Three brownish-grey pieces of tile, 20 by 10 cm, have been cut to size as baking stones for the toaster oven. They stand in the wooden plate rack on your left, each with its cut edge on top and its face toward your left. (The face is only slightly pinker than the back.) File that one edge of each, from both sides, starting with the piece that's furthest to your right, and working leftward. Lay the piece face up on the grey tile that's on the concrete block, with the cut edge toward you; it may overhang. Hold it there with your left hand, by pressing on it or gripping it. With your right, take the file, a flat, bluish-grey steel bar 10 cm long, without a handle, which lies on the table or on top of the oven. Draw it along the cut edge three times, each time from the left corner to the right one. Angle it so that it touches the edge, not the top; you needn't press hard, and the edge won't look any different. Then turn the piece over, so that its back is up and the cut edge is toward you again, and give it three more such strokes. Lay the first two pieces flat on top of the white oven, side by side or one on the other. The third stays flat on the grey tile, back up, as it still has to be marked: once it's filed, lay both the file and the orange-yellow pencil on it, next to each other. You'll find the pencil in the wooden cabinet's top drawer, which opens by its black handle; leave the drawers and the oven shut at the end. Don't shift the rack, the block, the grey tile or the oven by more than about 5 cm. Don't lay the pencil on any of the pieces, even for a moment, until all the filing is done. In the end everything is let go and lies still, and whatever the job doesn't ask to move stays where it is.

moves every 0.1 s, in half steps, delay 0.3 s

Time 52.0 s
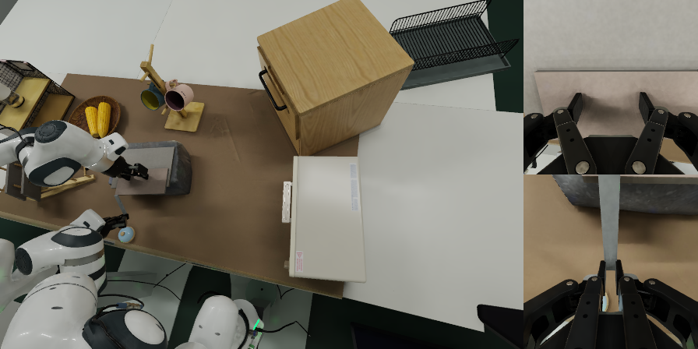C568 R337710293503588546600498498014e425597208 L354698326501600500600499498071e265600252

R511506522501500506490 L501506504
R533502519497500505490 L501506504
R552502513493498506490 L501506504
R567500505491498504490 L501506504
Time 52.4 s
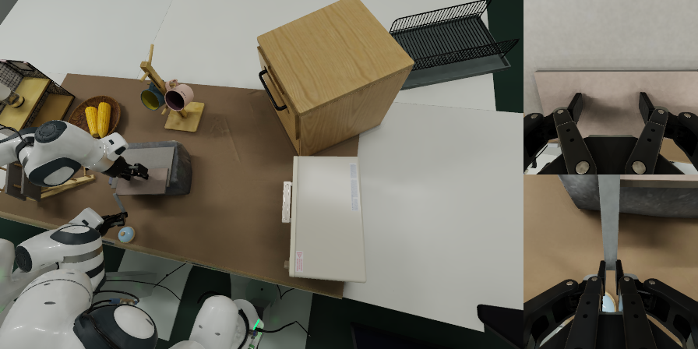C568 R335711295503588547600498498014e421597209 L354698326501600500600499498071e265600252

R576498501489498507490 L500506502
R579496496487498507490 L500506502
R578496492487498507490 L500506502
R576496491487498507490 L500506502
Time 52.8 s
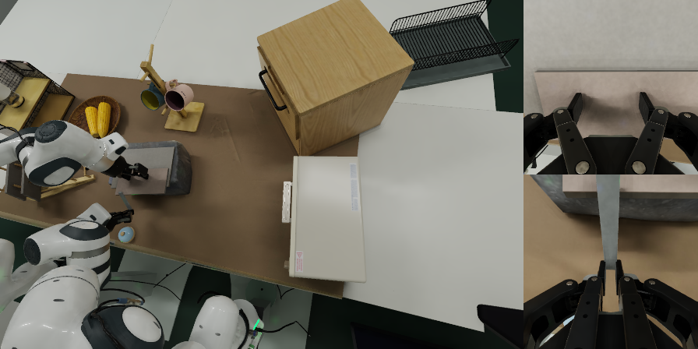C568 R344712297504590544600497497014e425597209 L354698326501600500600499498071e265600252

R573496489487496507490 L500506502
R573496489487496507490 L500506502
R573494489487498507490 L500506502
R575494489487498505490 L500506502
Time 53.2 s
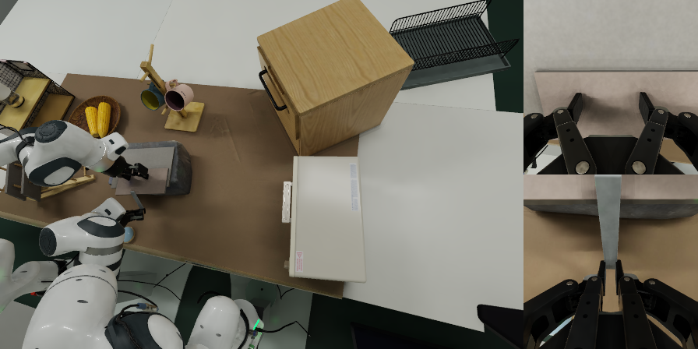C568 R354712297504592539600497496014e432596207 L354698326501600500600499498071e265600252

R577494488487498505490 L500506502
R577494488486498503490 L500506502
R577494488486498503490 L500506502
R577494488486498503490 L500506502
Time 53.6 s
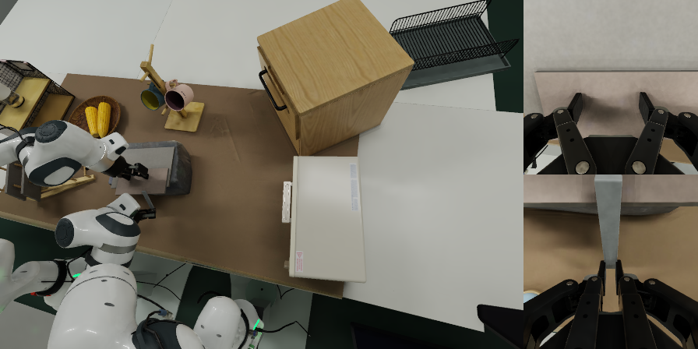C568 R365711297502595532600498497014e441595205 L354698326501600500600499498071e265600252

R577496488486500503490 L500506502
R571496490489500505490 L500506502
R563496489491500504490 L500506502
R553498490493498504490 L500506502
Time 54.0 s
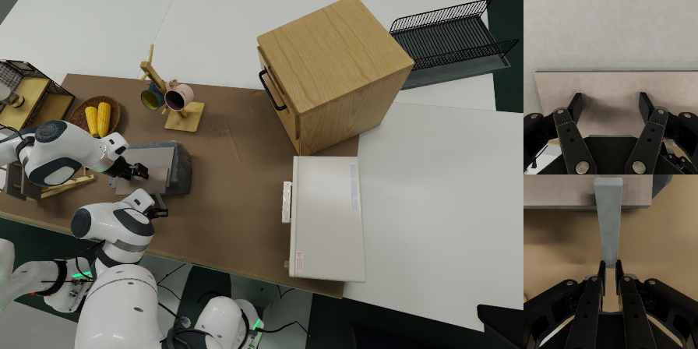C568 R377711296502597526600498497014e449596203 L354698326501600500600499498071e265600252

R533498492495498503490 L500506500
R521484477 L500506500
R516468461 L500506500
R508470465 L500506500
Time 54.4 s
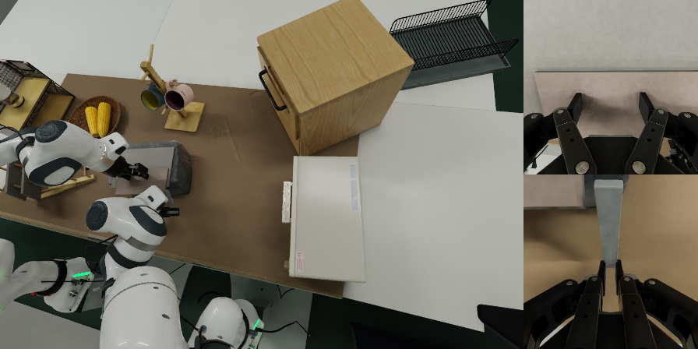C568 R386711295502598522600499497014e456597200 L354698326501600500600499498071e265600252

R505476476 L500506500
R505488487 L500506500
R505496495 L500506500
R504500499 L500506500
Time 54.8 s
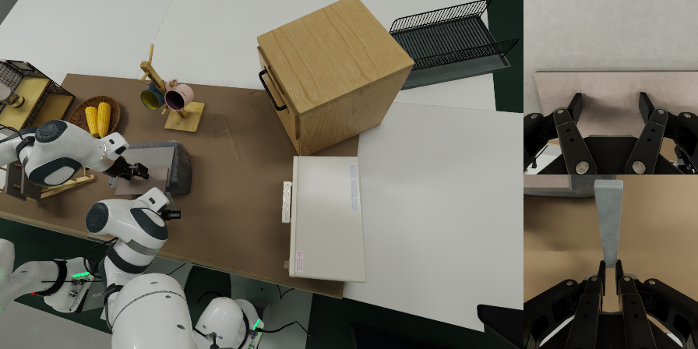C568 R388708291501598520600499498014e461598197 L354698326501600500600499498071e265600252

L500506500
L500506500
R501498504 L500506500
L500506500
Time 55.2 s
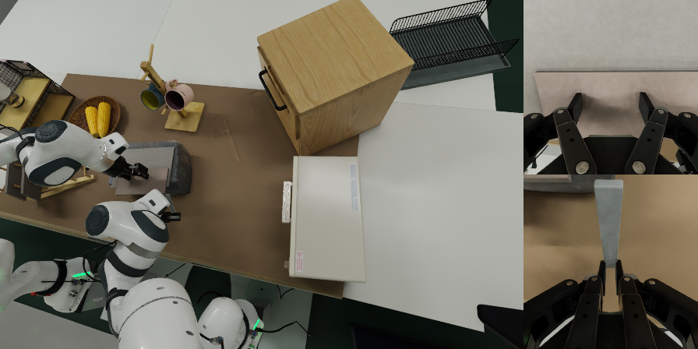C568 R389707290500598520600500498014e464599195 L354698326501600500600499498071e265600252

L500506500
L500506500
L500506500
L500506500
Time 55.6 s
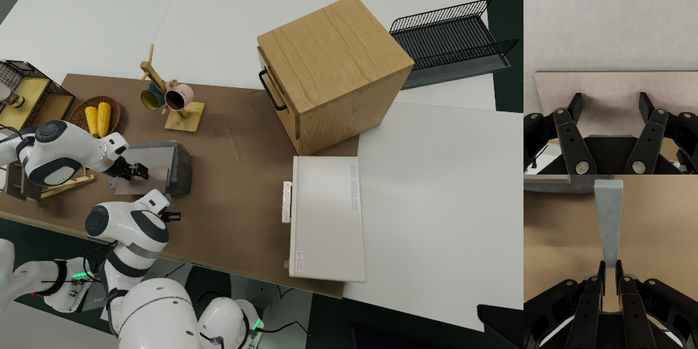C568 R389707290500598520600500498014e464599195 L354698326501600500600499498071e265600252

L500506500
R469500501 L500506500
R439502504 L500506500
R411504506 L500506500
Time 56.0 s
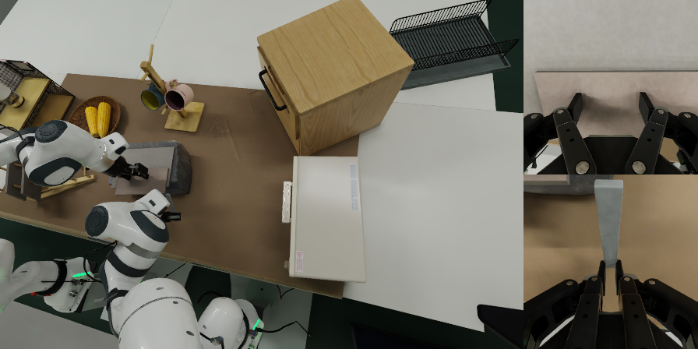C568 R389707290501598520600500498014e464599195 L354698326501600500600499498071e265600252

R418506511 L500506500
R409510515 L500506500
R402510519 L500506500
R390510521 L500506500
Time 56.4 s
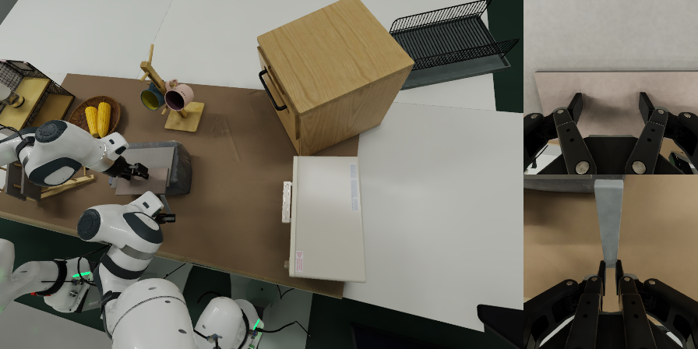C568 R383706289500598521600500498014e462599197 L354698326501600500600499498071e265600252

R408510521500502500490 L500506500
R405514524506502501490 L500506500
R401516525511502502490 L500506500
R390518523513502501490 L500506500
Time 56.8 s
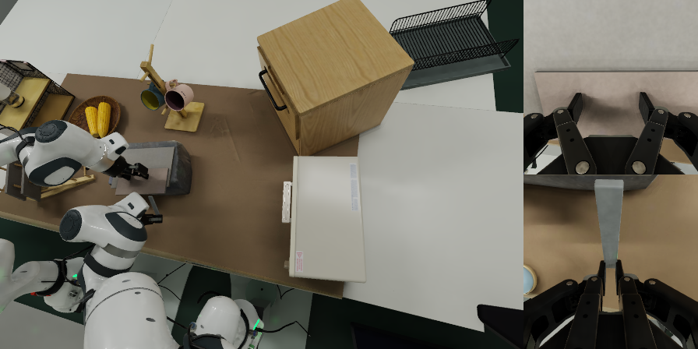C568 R372706289501598521600500498014e454597201 L354698326501600500600499498071e265600252

R408518521510500500490 L500506500
R406522528515500501490 L500506500
R403524535520500499490 L500506500
R396526539525500500490 L500506500
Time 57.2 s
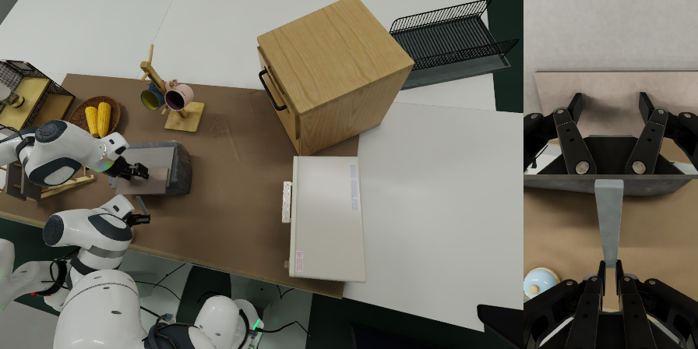C568 R360707290501597525600500498014e444595204 L354698326501600500600499498071e265600252

R409524533522500499490 L500506500
R408528538522500499490 L500506500
R404530547525500500490 L500506500
R408528548523500501490 L500506500
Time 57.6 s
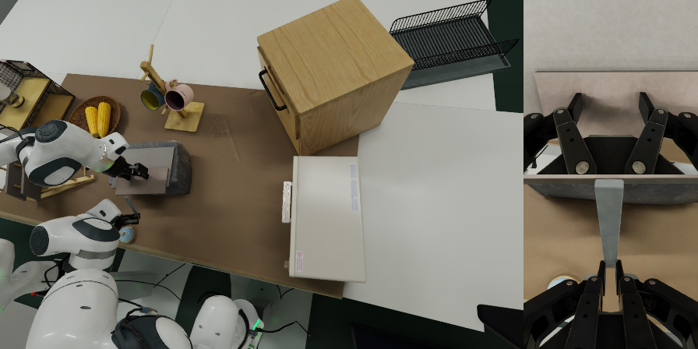C568 R349709292501594534600500498014e434595207 L354698326501600500600499498071e265600252

R422526543516498500490 L500506500
R437524539508498500490 L500506500
R457518535 L500506500
R470514530 L500506500
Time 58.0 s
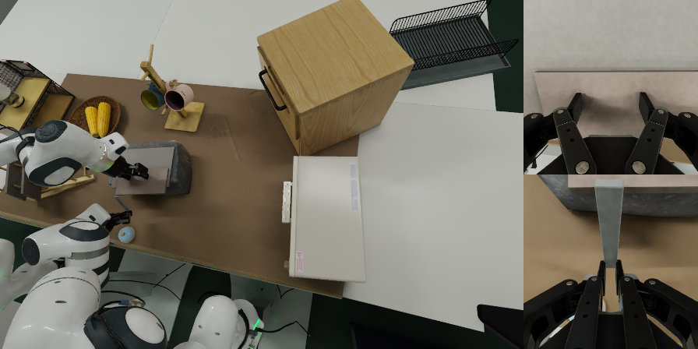C568 R338711296502590544600500497014e423597209 L354698326501600500600499498071e265600252

R495512524 L500506500
R515512521497498503490 L500506500
R539510518493498504490 L500506500
R556510512488498503490 L500506500
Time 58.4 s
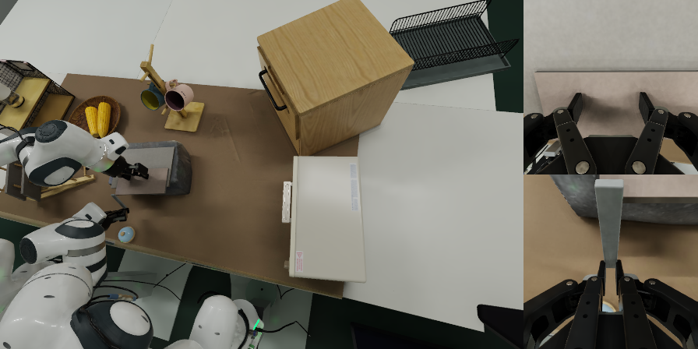C568 R334713299503588547600499497014e418598211 L354698326501600500600499498071e265600252

R568508503484496504490 L500506500
R577504496482496504490 L500506500
R583500493483494506490 L500506500
R584500491483494506490 L500506500
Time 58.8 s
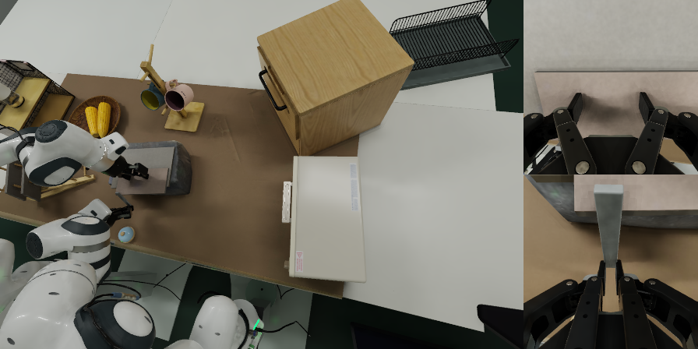C568 R339714301504589545600498495014e419598211 L354698326501600500600499498071e265600252

R581500487483494506490 L500506500
R579500486483494506490 L500506500
R577500486483494506490 L500506500
R577500486483496506490 L500506500
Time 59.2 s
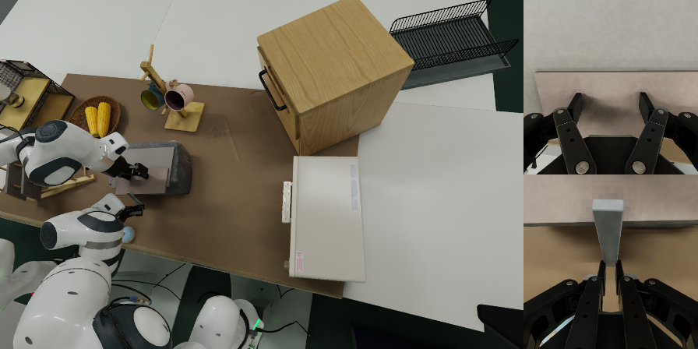C568 R351714302504592539600497495014e426597210 L354698326501600500600499498071e265600252

R579500486483496506490 L500506500
R579500486482496504490 L500506500
R581500485482496504490 L500506500
R580500483482496504490 L500506500
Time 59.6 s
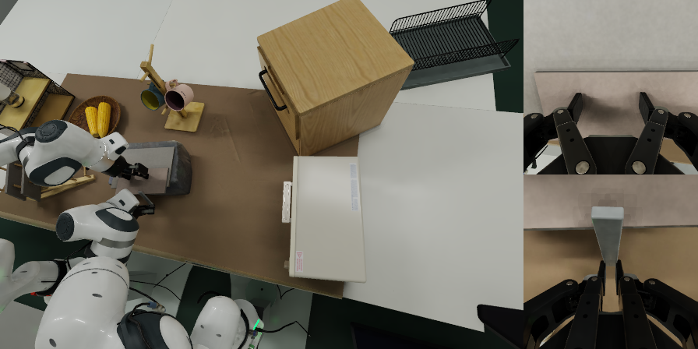C568 R362714301503594533600499496014e435596208 L354698326501600500600499498071e265600252

R580498483482496504490 L500506500
R578498484482496504490 L500506500
R573498485484496504490 L500506500
R562500486486494503490 L500506500
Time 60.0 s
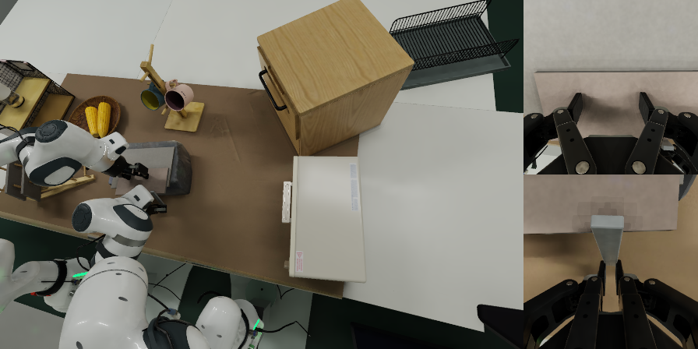C568 R374714300503596527600498495014e442595206 L354698326501600500600499498071e265600252

R552500486487494505490 L500506500
R534502488491496504490 L500506500
R520498481493496504490 L500506500
R509494477493496504490 L500506500
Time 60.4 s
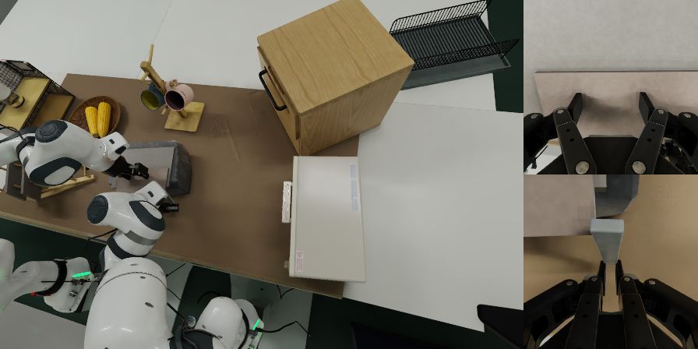C568 R385713300503598522600498496014e449596204 L354698326500600500600500498071e265600252

R506494474495496503490 L500506500
R504492474495496503490 L500506500
R504492474497496503490 L500506500
R505490476 L500506500
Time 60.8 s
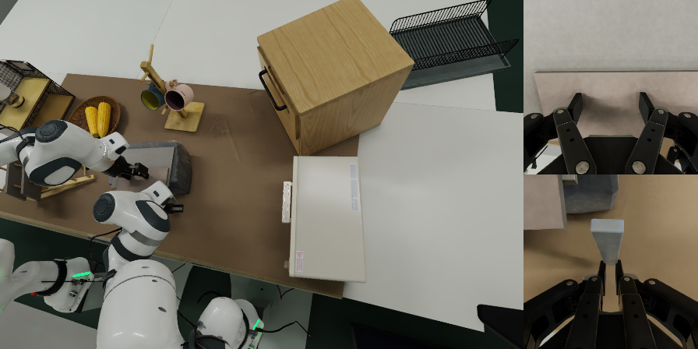C568 R388713298502598519600498495014e453596202 L354698326500600500600500498071e265600252

R507490476 L500506500
R506494482 L500506500
R506496488 L500506500
R504500493 L500506500
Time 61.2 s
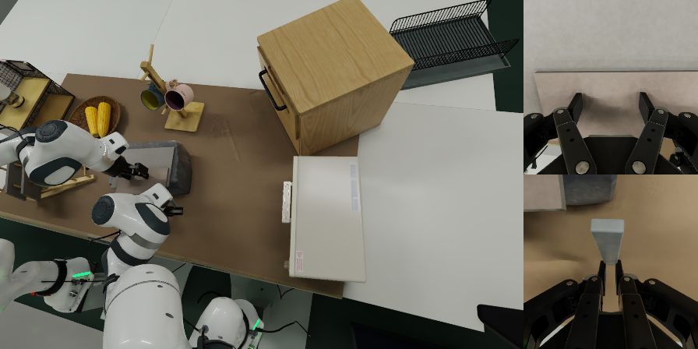C568 R388711295502598518600499496014e456597200 L354698326500600500600500498071e265600252

R505500495 L500506500
R505502497 L500506500
R505502497 L500506500
R504500499 L500506500
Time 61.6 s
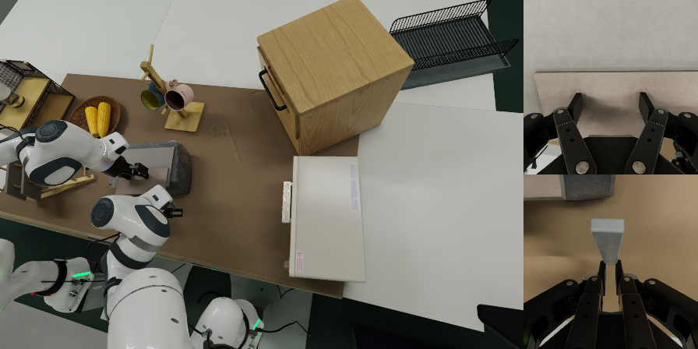C568 R388710294501598518600500497014e458597199 L354698326500600500600500498071e265600252

L500506500
L500506500
L500506500
L500506500
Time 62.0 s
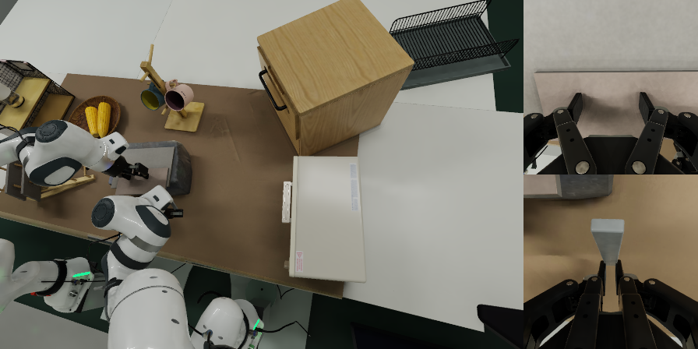C568 R389711293501598518600500496014e458597199 L354698326500600500600500498071e265600252

L500506500
L500506500
L500506500
R530496497 L499480496504504501500
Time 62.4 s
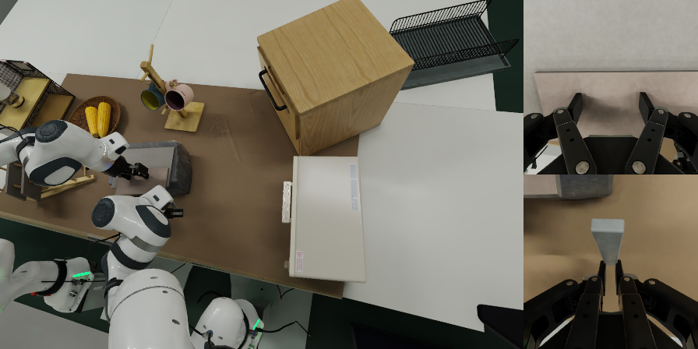C568 R389711293501598518600500497014e458598198 L354698326500600500600500498071e265600252

R559492497 L501456494508508500500
R583488495 L500432490513510501500
R586490482485504508490 L500428482523520501500
R581494469472510511490 L497430468531530503500
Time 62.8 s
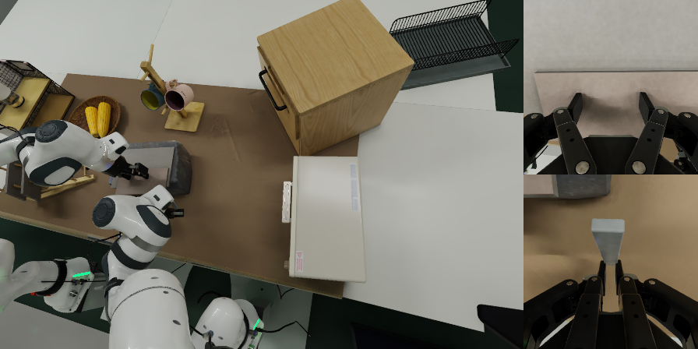C568 R391711293502598517600499497014e459598198 L354698326500600500600500497071e265600252

R558500460460514515490 L494444456536534504500
R535504457457516516490 L492458448538536504500
R516502470462512513490 L487470445540536503500
R502502483469510507490 L485474446540534503500
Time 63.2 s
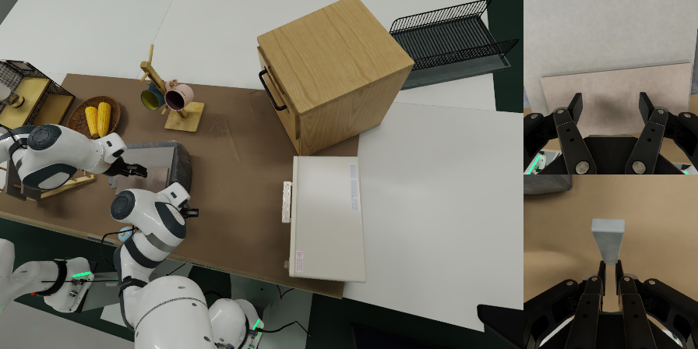C568 R405710291501600509600499494014e466600193 L356692327499599511599503486070e262599251

R494502491475508506490 L483474446540534505500
R493504496478508503490 L483472446540534505500
R495506497478508501490 L484472448541534507500
R498506499478508501490 L484470450541532509500
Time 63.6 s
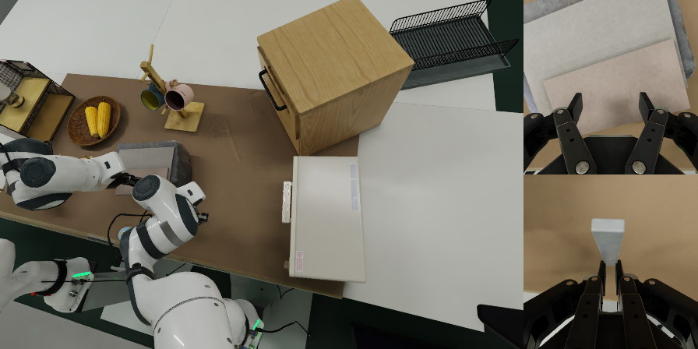C568 R410710284494599490599504487014e469601193 L358690321498594533593514465070e256598248

R498506500478508501490 L485470452542530511500
R499506502477508499490 L486470456542530513500
R499508502477508499490 L484472458542528515500
R499508502477508499490 L481472463543526517500
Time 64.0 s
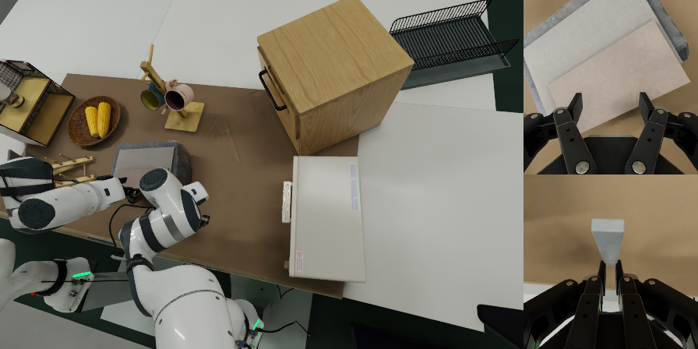C568 R410711281492598482599505484014e469601195 L358689316498587549584528453070e252597245

R499512502479510499490 L478472466546522520500
R501514504479510497490 L478470468546522520500
R501516504479508497490 L479470472548520522500
R501518504477508497490 L482472475548520522500
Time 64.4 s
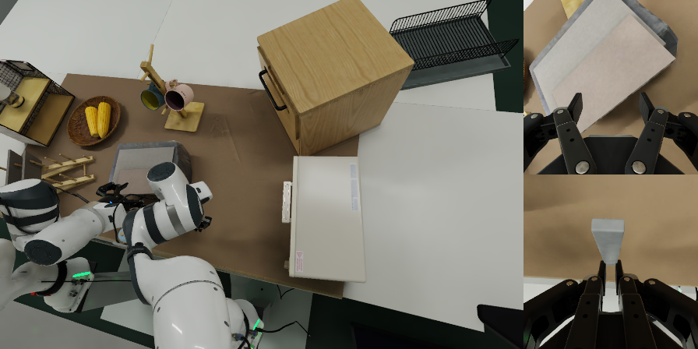C568 R411712278490596472598505481014e466600198 L360690311500576565570546446070e251597243

R501520506481508496490 L485476479548518522500
R502524510483508496490 L488480482549518524500
R501526512489506496490 L491484486549518524500
R499530515491504496490 L493486487551518523500
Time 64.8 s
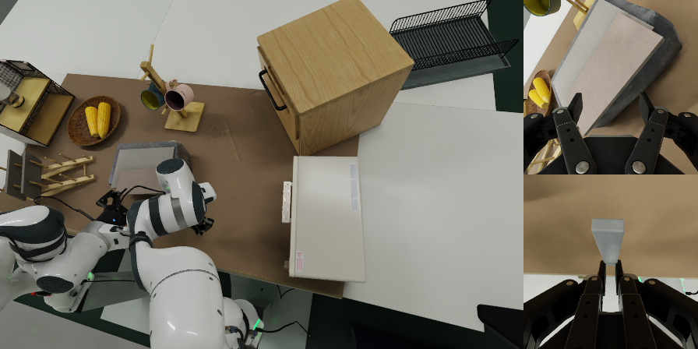C568 R411714276488592463597503478014e463599202 L359690306500562578554566448070e252597241

R498530517493504496490 L495488489551516523500
R498532519495504495490 L495488489551516523500
R499532523499504496490 L498490490551514525500
R498530527501504496490 L500490490551512525500
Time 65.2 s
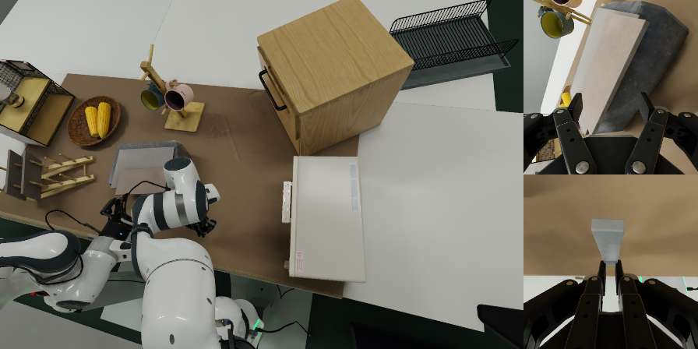C568 R412718274487589457597502476014e459598205 L358693304500545589536583458070e258598240

R496528528503504495490 L504490491551510525500
R496528528503504495490 L506490490553510525500
R496526528503506497490 L510486506548508522500
R496526528503506497490 L513482520543508519500
